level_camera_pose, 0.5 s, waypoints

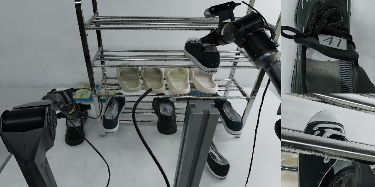R 271 213 680, 8 40 91, 97 -24 2, 17. L -279 566 665, 2 81 58, 95 -19 23, 18. Camera 678, 0 56 83, 100 0 0
R568553420508540591597476502017 L430642416502581558595481523018

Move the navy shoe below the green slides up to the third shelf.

R566550406503539592597478506022 L445629401500576565598487515027
